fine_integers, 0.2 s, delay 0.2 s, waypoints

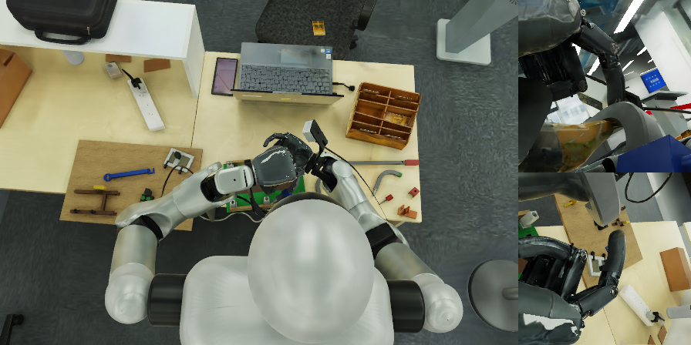R 406 31 278, -35 89 28, 91 39 -10, 29, tips 27 108 126, 18 144 135, 2 107 74, -19 110 78, -39 109 74. L 333 -42 315, 49 -45 -75, -20 77 -60, 13, tips 56 -117 110, 55 -137 127, 28 -105 67, 7 -114 72, -12 -119 68. Camera -21 46 1323, 33 1 -94, 3 -100 0
40603,3118,27759,-8167,-10712,-9242,2946,2680,10824,12637,1804,14374,13542,198,10716,7406,-1950,11012,7757,-3949,10867,7430,33301,-4165,31528,-4906,25503,-7980,1253,5562,-11716,11046,5524,-13682,12684,2834,-10487,6743,723,-11399,7181,-1246,-11920,6791

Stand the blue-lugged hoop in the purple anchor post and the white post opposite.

40623,3093,27968,-8144,-10740,-9273,0,2871,11367,12289,1797,13316,13151,198,10716,7405,-1950,11012,7757,-3949,10867,7430,33251,-4062,31543,-5029,25495,-7917,0,5559,-11696,11064,5524,-13683,12685,2834,-10487,6742,723,-11399,7181,-1246,-11920,6791
